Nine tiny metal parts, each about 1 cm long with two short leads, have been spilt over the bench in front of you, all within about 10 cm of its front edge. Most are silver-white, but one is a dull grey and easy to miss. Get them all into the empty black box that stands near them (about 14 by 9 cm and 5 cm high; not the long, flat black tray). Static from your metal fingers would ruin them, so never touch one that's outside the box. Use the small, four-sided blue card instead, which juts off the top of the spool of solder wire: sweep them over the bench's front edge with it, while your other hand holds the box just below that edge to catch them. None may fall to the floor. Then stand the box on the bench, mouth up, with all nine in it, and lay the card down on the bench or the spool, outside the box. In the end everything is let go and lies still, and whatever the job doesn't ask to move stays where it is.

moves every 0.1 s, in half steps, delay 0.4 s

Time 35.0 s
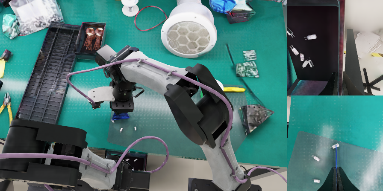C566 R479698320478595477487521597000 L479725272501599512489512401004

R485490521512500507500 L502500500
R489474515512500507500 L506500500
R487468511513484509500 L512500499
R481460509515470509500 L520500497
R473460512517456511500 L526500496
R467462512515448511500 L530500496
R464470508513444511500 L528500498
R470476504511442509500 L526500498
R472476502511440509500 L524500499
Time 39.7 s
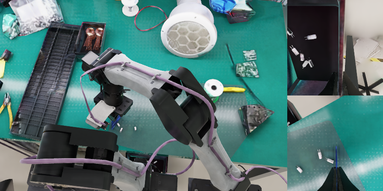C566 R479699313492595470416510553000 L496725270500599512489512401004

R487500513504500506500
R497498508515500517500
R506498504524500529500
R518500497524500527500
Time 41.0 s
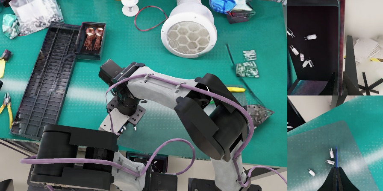C566 R484699310477595481418491556000 L496725270500599512489512401004

R555504456481562481500
R555504454479564481500
R555504448477566481500
R555504444475566482500
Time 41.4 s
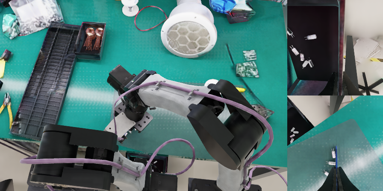C566 R488699306474595483428492569000 L496725270500599512489512401004

R552504437475564482500
R550506433473564484500
R546506429477554485500
R542506427479542487500
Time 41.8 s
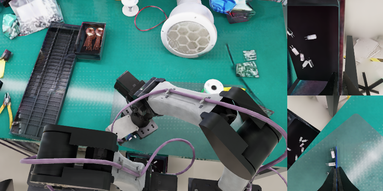C566 R492699302472595486449498586000 L496725270500599512489512401004

R536498430483528487500
R500500500500500500500
R500500500500500500500
R495500512
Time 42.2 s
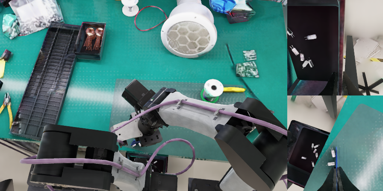C566 R496699297470594487470503595000 L496725270500599512489512401004

R496498506
R497496508
R497494508
R497494508
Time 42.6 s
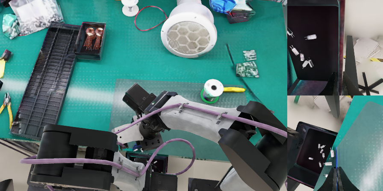C566 R496699295471594484471507596000 L496725270500599512489512401004

R496494506510506499500
R496494502514512495500
R496494498514526495500
R498496496514536495500
R500496492508548498500
R499498490504554500500
R499498484500554500500
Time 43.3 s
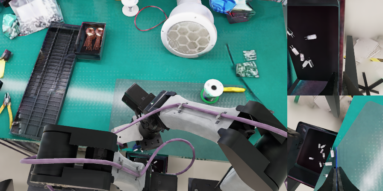C566 R496699295472595488474505596000 L496725270500599512489512401004

R499498478498550502500
R499486478498538502500
R499474480496528502500
R508460500500518502500
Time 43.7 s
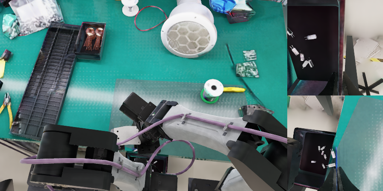C566 R496699293472596496494502600000 L496725270500599512489512401004

R519446519506512504500
R525440553516510507500
R527442580525506510500
R523450587529502510500
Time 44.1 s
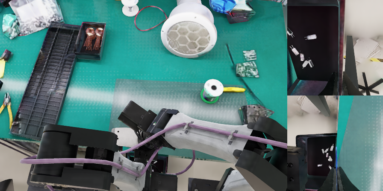C566 R497699290475597498507504600000 L496725270500599512489512401004

R522452589531498510500
R522450593535496510500
R520448591535494512500
R520448593537494512500
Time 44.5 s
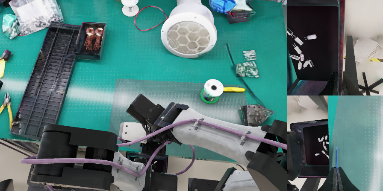C566 R504696296477597502513501599000 L496725270500599512489512401004

R516448591535494512500
R511448587535494512500
R505448580533494512500
R499450572533494512500
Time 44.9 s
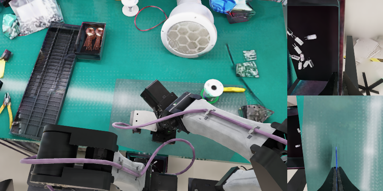C566 R512695306479597509513494599000 L496725270500599512489512401004

R496450566531496510500
R494452563529498510500
R494452559527498510500
R492452557527498510500
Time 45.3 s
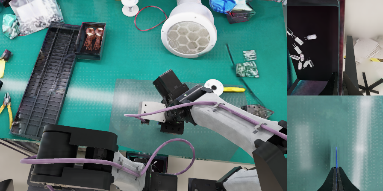C566 R516695313479597515511488599000 L496725270500599512489512401004

R491454555525500510500
R491454555525500510500
R493454555525500510500
R491456549523500511500
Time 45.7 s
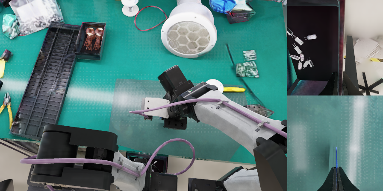C566 R518694317479596518510484598000 L496725270500599512489512401004

R487458543521500509500
R484458539519500509500
R484458537519502511500
R484458537519502511500
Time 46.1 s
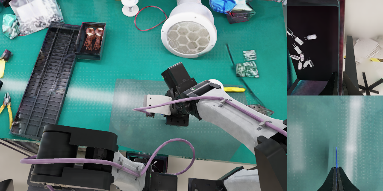C566 R520693319478595521510481598000 L496725270500599512489512401004

R486460535519502509500
R486462531517502509500
R489468523514502507500
R495480512508502505500
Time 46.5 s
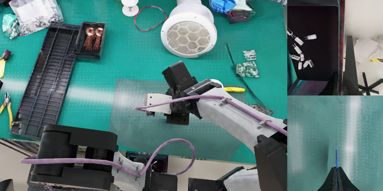C566 R519693320478595521509480598000 L496725270500599512489512401004

R500492506
hold
hold
hold
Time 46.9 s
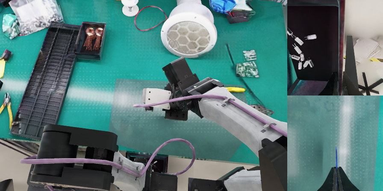C566 R518688324474592528510473596000 L496725270500599512489512401004

hold
R502504504504498500500 L499500488
R505508510510496499500 L499500476
R511512515516494499500 L496488470
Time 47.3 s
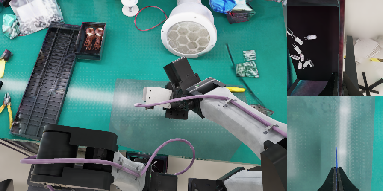C566 R518688325474592529511473596000 L496725270501599512489512401004

R517520515520492497500 L496474468
R521522517524492497500 L495446480
R519518521526490496500 L495420490500494500497
R518516525528490498500 L494402498500494500497
R516514527530490498500 L486400501
R514514527530490498500 L474404504502496508497
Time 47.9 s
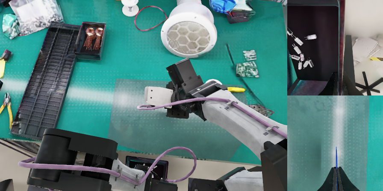C566 R519690327473589536509465593000 L495723265500599512487512402004

R514512527530490498500 L468408506503496510497
R514510529532490498500 L465414524503496510497
R514510529532490498500 L465420542502498508497
R512510527530490498500 L462446566502498508497
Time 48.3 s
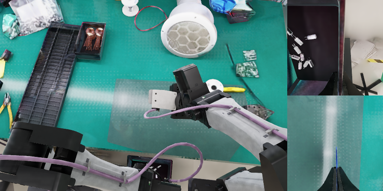C566 R522693330472585545506454589000 L498708264504599511489512401004

R512510527528490498500 L459470583502502508497
R507510520522492499500 L466488568502504508497
R507514516522490499500 L462496565500508506497
R507516516522490499500 L454500565500510504497
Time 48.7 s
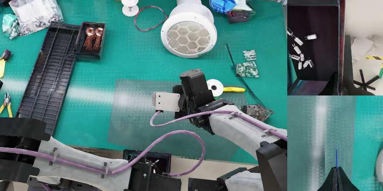C566 R525694334471578555502443582000 L495697269503599512492512401004

R505516512518490499500 L461500553500510502497
R503516510518490501500 L459500553500510502497
R499514510522490503500 L457502555500512500497
R498514504518492503500 L463502544500508500497
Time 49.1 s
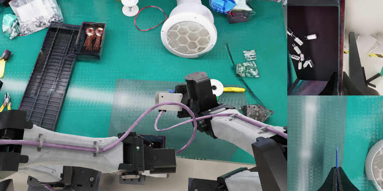C566 R527695338470571563500434575000 L490696281500599512494512401004

R498514500516492501500 L465502542500510498497
R494506502516494503500 L472502540500512498497
R496508500514494503500 L469504544500508498497
R498510496510494501500 L480502527500508498497
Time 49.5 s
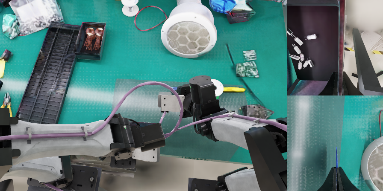C566 R529698339469567568498428570000 L483696291499599512495512401004

R498508494510496501500 L489508517500510496497
R496508494508496501500 L493514512500510496497
R497514490506496502500 L491518513500506496497
R497516490506496502500 L495520508500504496497
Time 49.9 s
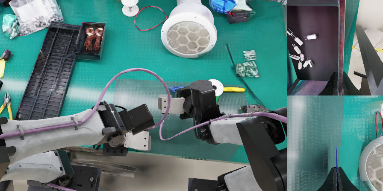C566 R528699340468562572497424565000 L479696297498599512493512401004

R497516490508496501500 L500520504498504496497
R497514490508496501500 L502520500
R495510490508498501500 L504520498
R496508492510498501500 L504520498
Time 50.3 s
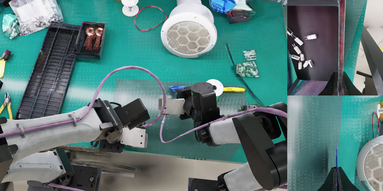C566 R528699341467559574497421562000 L477698299498599513490513401004

R498508492508498500500 L502518498
R499508490506498500500 L502514498
R500504492 L502508498
R499504490 L502504498
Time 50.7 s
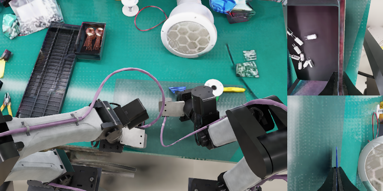C566 R528701340467556576498419559000 L477701300498599513490513401004

R499510488 L500504496
R501512486 L500504496
R499512488 L500504496
R500504494 L500504496
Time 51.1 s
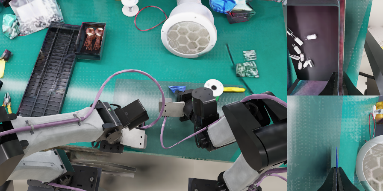C566 R528700341466554577498417556000 L477702300498599513489513401004

hold
hold
hold
hold
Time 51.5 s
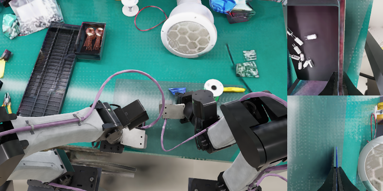C566 R528702339466554577497418557000 L477703300499599513489512401004

hold
R500506500
R500510500 L498502500
R500510498500500500515 L500502500500500498514
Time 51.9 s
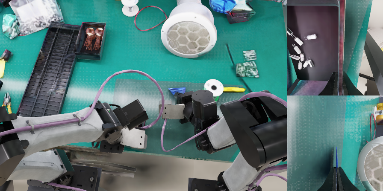C566 R528702339466554577497418557000 L478703299500599512489512401004

R502506498500500500515 L498500500500500500509
R502498498502500500526 L498500498500500500519
R502498498502500500515 L500498498500500500511
R505498488500500500510 L500486498500500500510
R511496479 L500476496
R512484471 L500454492
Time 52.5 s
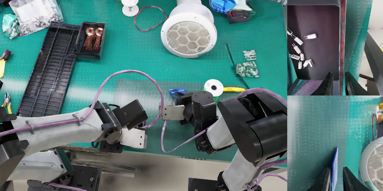C566 R529703339466555577497418557021 L477703300500599512490512401017

R514468471 L501436492
R512444475 L501422490
R512434475 L497422486
R512436473494500498505 L491428483496498506500
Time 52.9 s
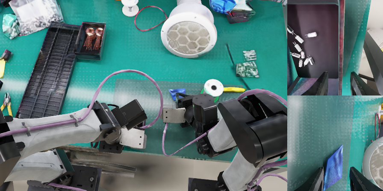C566 R530704335467556576496419558030 L477701299501599512490512401027

R514454467484500497505 L489432483497498508500
R512492471478500495500 L489454485497498508500
R511516479478500495500 L489474489498496506500
R507530484480500495500 L490490493498496506500
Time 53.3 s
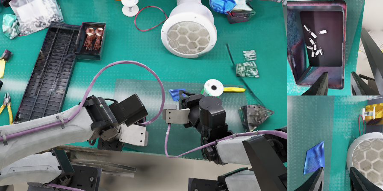C566 R530688333465546582499413549033 L479689299504599514489514402027

R503520490486500497500 L494492496
R502506498492500500500 L498492498
L500492500
R498492504 L502492502
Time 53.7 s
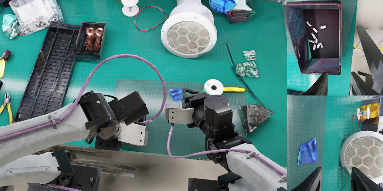C566 R532686330466552579497416554035 L478684297501599512489513401027

R496490504 L502492504
R496492502 L502496502
R498494502
R498496502
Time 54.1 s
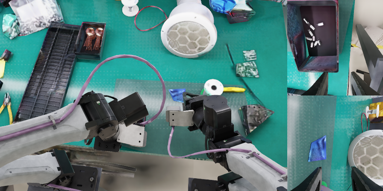C566 R533688329467555577496418557035 L477684297500599512489512401027

R498496502
hold
hold
hold
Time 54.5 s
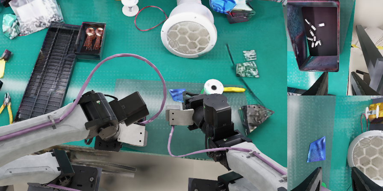C566 R532687330466555577496418557035 L478683297501599512490512401027

hold
hold
hold
hold
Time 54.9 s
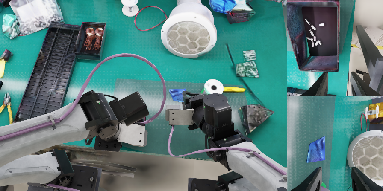C566 R532687330466555577497418557035 L477683297500599512490512401027

hold
hold
hold
hold
hold
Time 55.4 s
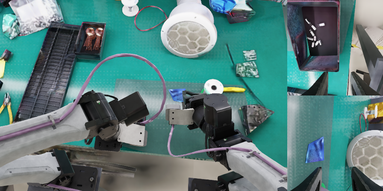C566 R532687330466554577497418557035 L477683297500599512490512401027

done
